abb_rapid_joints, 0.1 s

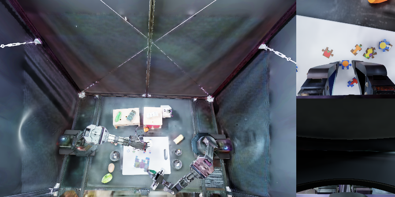R joints 47 40 16 -85 69 143, -189 -23 20, 53 78 -34, -83 56 -1, 0. L joints -5 28 4 10 61 -113, -17 29 23, 15 3 -99, 21 -98 0, 22. Camera -205 19 1252, 44 -2 -90, 2 -100 4
T_ROB_R: MoveAbsJ [47.2,39.8,15.8,-85.5,69.2,143.0], vmax, fine, tool0;
T_ROB_R: g_MoveTo 0.0;
T_ROB_L: MoveAbsJ [-5.2,27.9,3.5,9.7,61.1,-113.1], vmax, fine, tool0;
T_ROB_L: g_MoveTo 22.3;

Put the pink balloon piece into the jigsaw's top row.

T_ROB_R: MoveAbsJ [47.2,40.0,15.9,-85.0,68.8,143.0], vmax, fine, tool0;
T_ROB_L: MoveAbsJ [-5.2,27.7,3.3,9.6,61.6,-112.9], vmax, fine, tool0;
T_ROB_L: g_MoveTo 27.9;
